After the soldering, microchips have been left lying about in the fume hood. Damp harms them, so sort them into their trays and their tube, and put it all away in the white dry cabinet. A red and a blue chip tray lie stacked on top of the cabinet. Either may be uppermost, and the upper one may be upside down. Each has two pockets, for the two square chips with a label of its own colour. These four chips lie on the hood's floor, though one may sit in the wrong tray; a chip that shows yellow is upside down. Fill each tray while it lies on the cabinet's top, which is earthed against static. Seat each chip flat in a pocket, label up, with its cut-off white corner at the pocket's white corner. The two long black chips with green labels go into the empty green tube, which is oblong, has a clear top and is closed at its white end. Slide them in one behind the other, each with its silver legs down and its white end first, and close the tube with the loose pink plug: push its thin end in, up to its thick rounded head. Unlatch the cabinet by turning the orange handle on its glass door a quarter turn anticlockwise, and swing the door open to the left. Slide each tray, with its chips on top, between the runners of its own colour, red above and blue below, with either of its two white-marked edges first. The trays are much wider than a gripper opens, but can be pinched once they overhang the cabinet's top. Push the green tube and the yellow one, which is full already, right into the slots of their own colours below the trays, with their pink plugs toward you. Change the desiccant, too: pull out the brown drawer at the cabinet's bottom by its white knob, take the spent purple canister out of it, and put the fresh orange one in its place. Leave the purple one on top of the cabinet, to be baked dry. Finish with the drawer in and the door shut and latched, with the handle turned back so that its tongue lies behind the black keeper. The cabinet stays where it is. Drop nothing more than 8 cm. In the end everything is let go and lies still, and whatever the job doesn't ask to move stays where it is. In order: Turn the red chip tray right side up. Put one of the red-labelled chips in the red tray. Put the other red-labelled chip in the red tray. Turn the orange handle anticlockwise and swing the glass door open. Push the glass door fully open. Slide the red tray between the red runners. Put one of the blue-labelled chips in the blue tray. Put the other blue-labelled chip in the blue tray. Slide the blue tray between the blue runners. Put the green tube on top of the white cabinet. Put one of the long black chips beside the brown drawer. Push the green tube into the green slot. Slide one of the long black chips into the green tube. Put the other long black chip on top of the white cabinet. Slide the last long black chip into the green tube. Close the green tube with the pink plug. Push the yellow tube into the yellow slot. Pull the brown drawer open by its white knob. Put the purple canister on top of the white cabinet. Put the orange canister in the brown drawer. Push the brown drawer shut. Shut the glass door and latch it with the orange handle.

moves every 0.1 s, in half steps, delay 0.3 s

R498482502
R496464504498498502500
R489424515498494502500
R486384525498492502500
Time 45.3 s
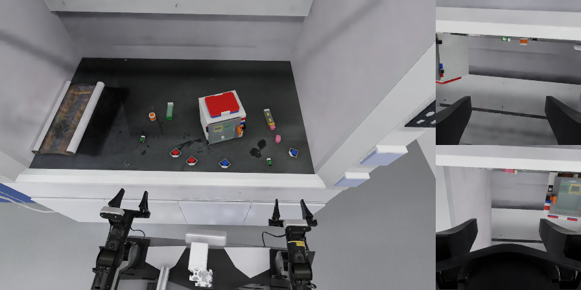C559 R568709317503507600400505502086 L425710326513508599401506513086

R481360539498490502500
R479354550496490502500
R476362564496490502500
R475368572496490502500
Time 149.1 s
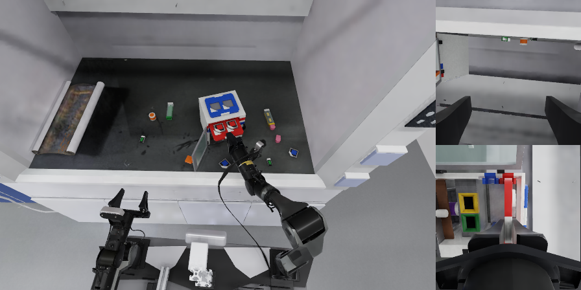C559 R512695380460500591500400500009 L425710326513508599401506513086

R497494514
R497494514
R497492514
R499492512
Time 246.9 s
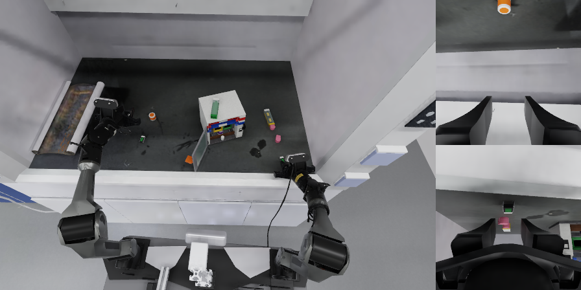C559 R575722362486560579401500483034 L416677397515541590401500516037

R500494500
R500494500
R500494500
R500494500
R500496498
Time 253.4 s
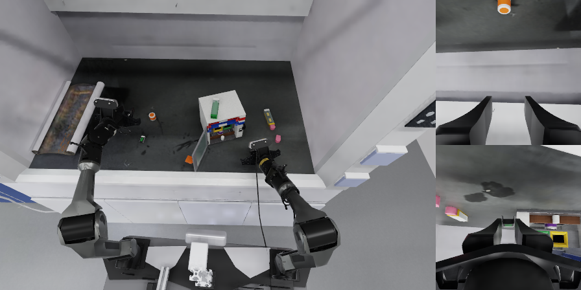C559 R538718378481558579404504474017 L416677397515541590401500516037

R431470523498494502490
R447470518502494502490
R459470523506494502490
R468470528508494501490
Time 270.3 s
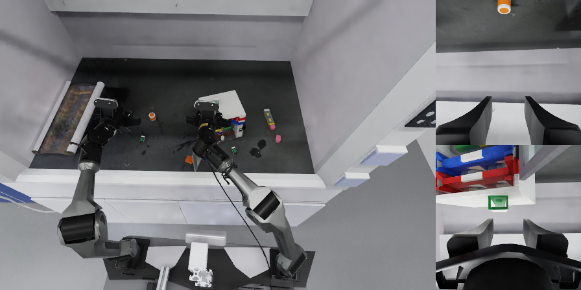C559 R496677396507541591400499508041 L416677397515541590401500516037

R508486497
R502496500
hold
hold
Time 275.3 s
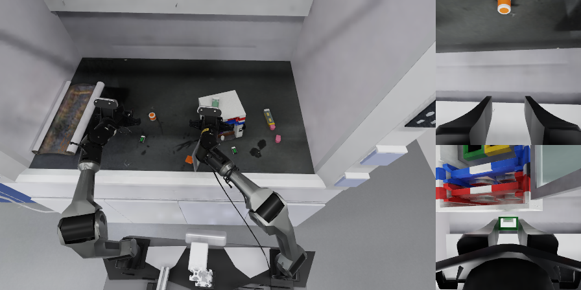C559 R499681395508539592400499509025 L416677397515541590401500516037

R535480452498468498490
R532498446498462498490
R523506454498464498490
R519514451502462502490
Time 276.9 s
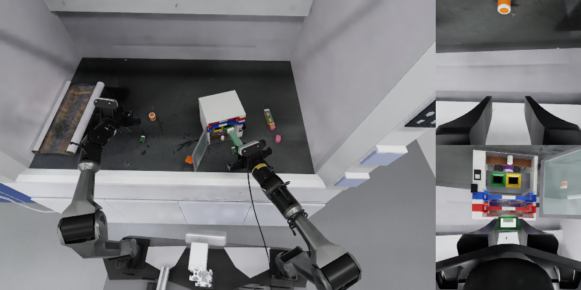C559 R523689361462538585409502459025 L416677397515541590401500516037

R503580544501520510490
R509584547500522506490
R511558539500520506490
R511552545502520506490
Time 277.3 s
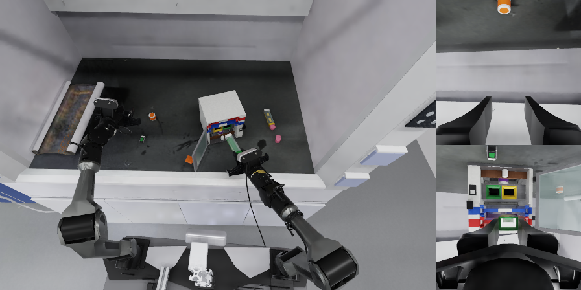C559 R521700362462537585409500459025 L416677397515541590401500516037

R509548551502520504490
R510548553502520502490
R504530556504516504490
R502508556507514508490
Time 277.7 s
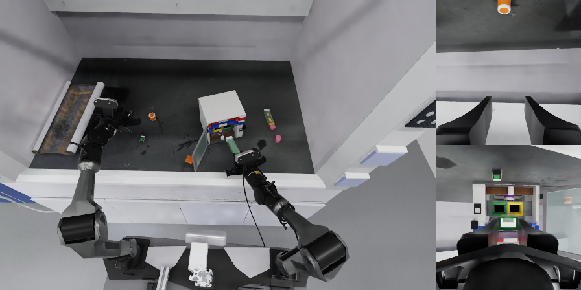C559 R522710366467540586407501464025 L416677397515541590401500516037

R500498554509512507490
R503496548509512507490
R505498544509512507490
R507496538509512507490
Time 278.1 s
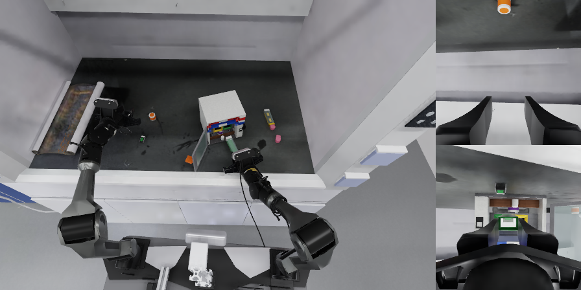C559 R521715371470542586406502466025 L416677397515541590401500516037

R506496536509510507490
R507494538509510507490
R507496538509512507490
R506496534507512510490
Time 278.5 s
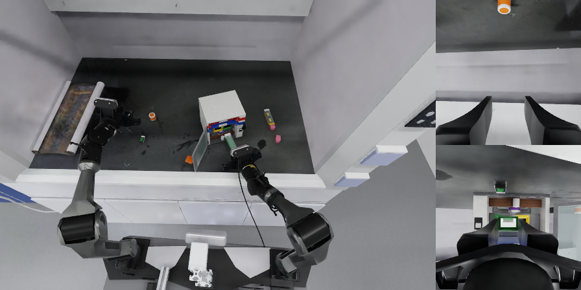C559 R520715374470542586406502466025 L416677397515541590401500516037

R508496528507510508490
R510496523507512510490
R509496521507512510490
R509498519507510508490
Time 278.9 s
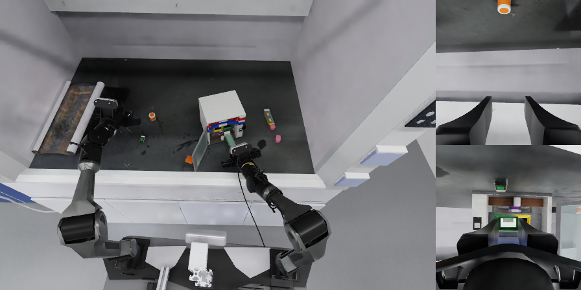C559 R519715377470542586406502466025 L416677397515541590401500516037

R509496519507510508490
R509494517507510508490
R509490513507508508490
R505490510506506506490
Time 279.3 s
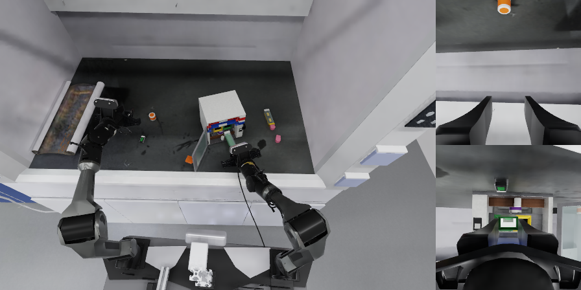C559 R520716377471542586406502467025 L416677397515541590401500516037

R502494504
hold
hold
hold
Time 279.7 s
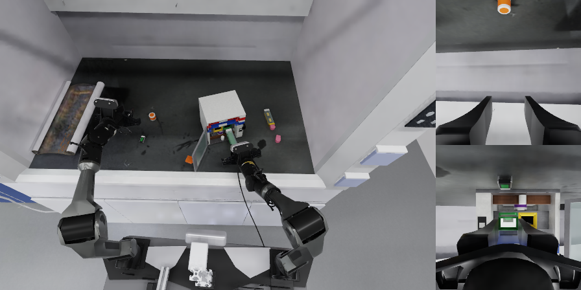C559 R521715379473538589404500471025 L416677397515541590401500516037

hold
R496500502
R494498504500498500490
R493498509502498500490
R493498511
R495498508
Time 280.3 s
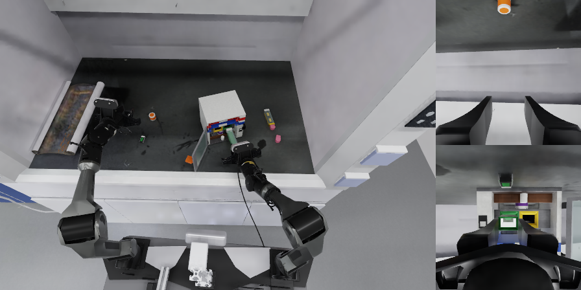C559 R521715380474538589404499472025 L416677397515541590401500516037

R496496504
R498496502
R498496502
R498496502
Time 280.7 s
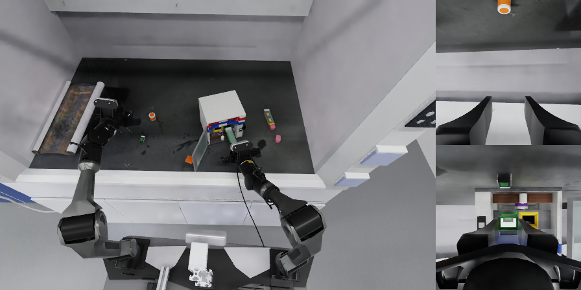C559 R520715381473537589404499472025 L416677397515541590401500516037

R498496502
hold
hold
hold
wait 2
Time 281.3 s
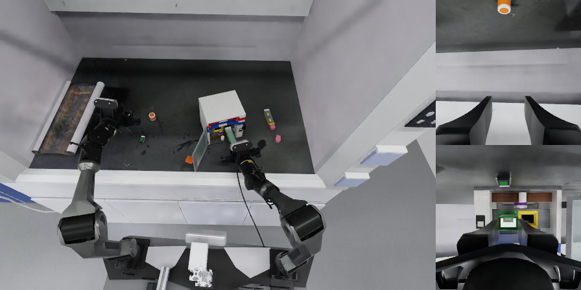C559 R520715381473537589404500471025 L416677397515541590401500516037

R500500502502498500490
R500500506
R499498510
R497498514
R497498512
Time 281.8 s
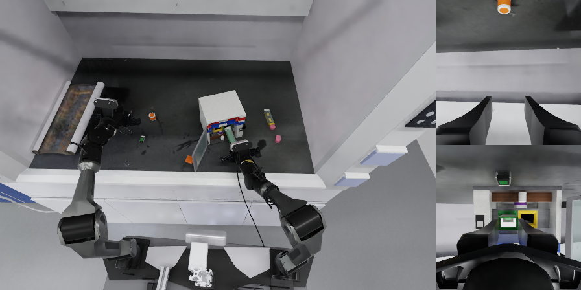C559 R520715381472537589405500470025 L416677397515541590401500516037

R497500512
R497500514
R495498514
R495498514
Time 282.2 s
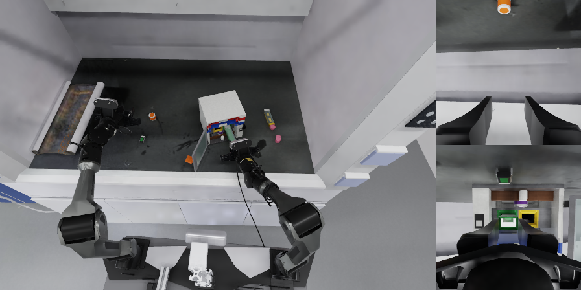C559 R519715384472536589405500470025 L416677397515541590401500516037

R495496514
R495496512
R495496512
R495496512
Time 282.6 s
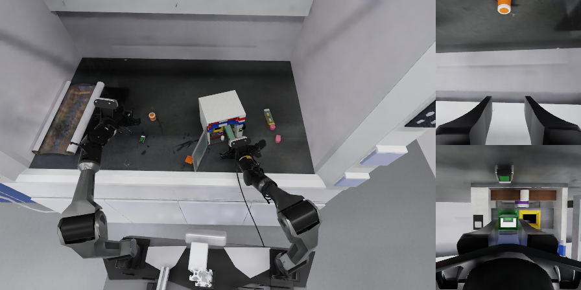C559 R518715386472536589405500470025 L416677397515541590401500516037

R495496512
R497494512
R495494512
R497494510
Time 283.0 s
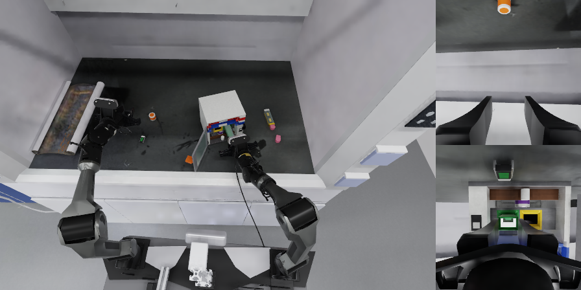C559 R518714389472536589405500470025 L416677397515541590401500516037

R495494512
R495492512
R495492512
R495492512
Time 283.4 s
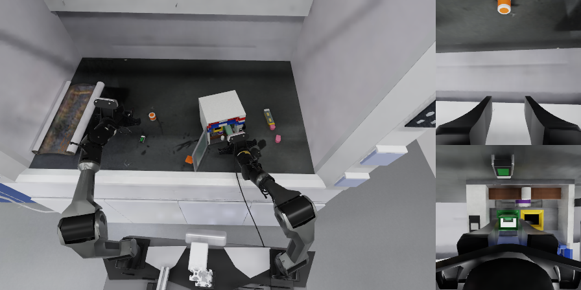C559 R517714391472536589405499470025 L416677397515541590401500516037

R495492512
R497490510
R495490510
R495490512
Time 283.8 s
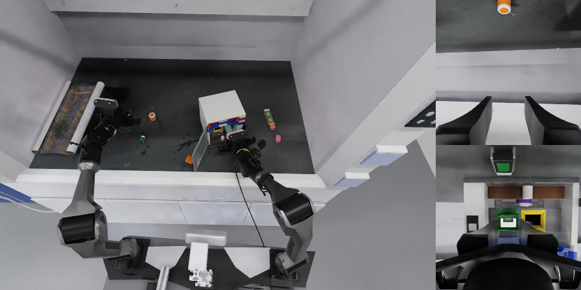C559 R516714394472536589405500470025 L416677397515541590401500516037

R495490510
R495488510
R495488512
R497488510
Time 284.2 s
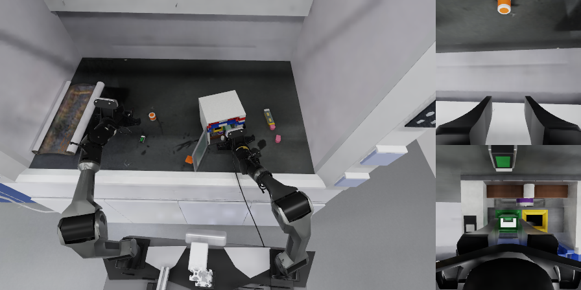C559 R515714397472536589405500470025 L416677397515541590401500516037

R495488510
R495486510
R495486510
R495490510
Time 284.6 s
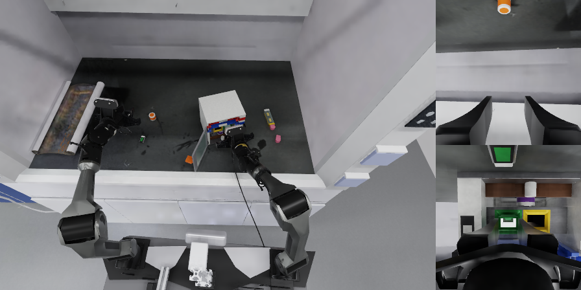C559 R515714399472536589405500470025 L416677397515541590401500516037

R495492510
R496492506
R498494502
R498496498
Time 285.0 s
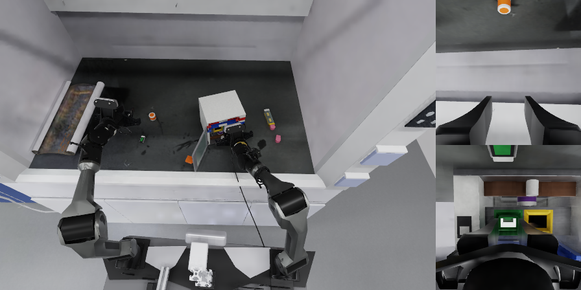C559 R514714402472536589405500470025 L416677397515541590401500516037

R500500500
hold
R500498498
R502500496
R502498494
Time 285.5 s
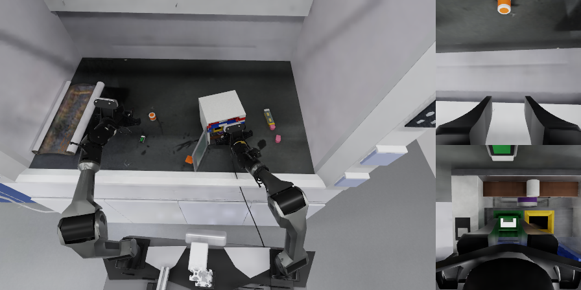C559 R514715402472536589405500470025 L416677397515541590401500516037

R501498492
R502498494
R502498494500500500514
R501498492500500500508
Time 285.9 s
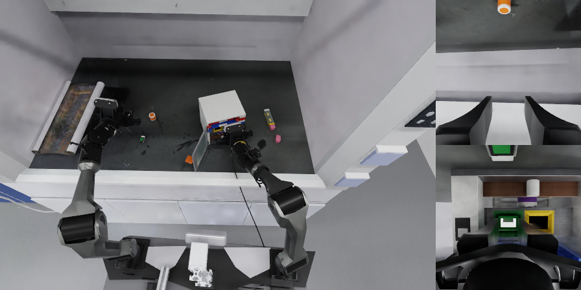C559 R514715402472536589405499470025 L416677397515541590401500516037

R502498494500500500505
R502498494
R502498494
R502498494
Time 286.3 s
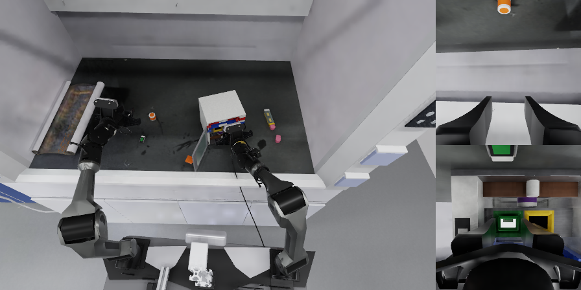C559 R514715402472536589405500470033 L416677397515541590401500516037

R500496496
R503494488
R505494480
R511496455
